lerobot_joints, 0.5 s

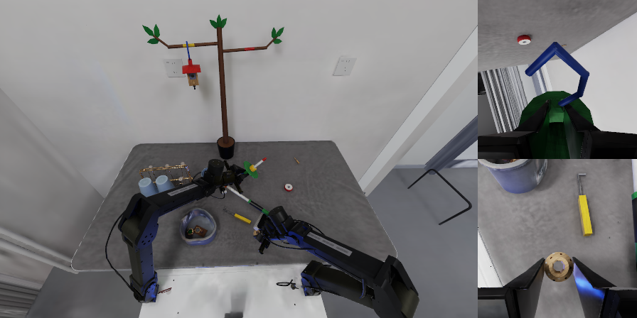R joints 37 57 26 -21 -13 -14, 185 -120 77, 30 53 -80, 83 -55 -6, 32. L joints -36 108 76 11 21 -156, 414 -82 204, 47 -81 -36, 88 41 24, 16. Camera -125 -22 880, 68 -3 -73, -4 -100 1
{"right_j1.pos": 37.5, "right_j2.pos": 56.7, "right_j3.pos": 25.9, "right_j4.pos": -21.3, "right_j5.pos": -12.8, "right_j6.pos": -14.1, "right_grip.pos": 34, "left_j1.pos": -36.5, "left_j2.pos": 108.0, "left_j3.pos": 76.1, "left_j4.pos": 10.9, "left_j5.pos": 21.2, "left_j6.pos": -155.8, "left_grip.pos": 17}

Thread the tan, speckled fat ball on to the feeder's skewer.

{"right_j1.pos": 9.9, "right_j2.pos": 68.3, "right_j3.pos": 48.6, "right_j4.pos": -36.5, "right_j5.pos": -38.6, "right_j6.pos": -20.7, "right_grip.pos": 0, "left_j1.pos": -36.5, "left_j2.pos": 108.0, "left_j3.pos": 76.1, "left_j4.pos": 10.9, "left_j5.pos": 21.2, "left_j6.pos": -155.8, "left_grip.pos": 0}
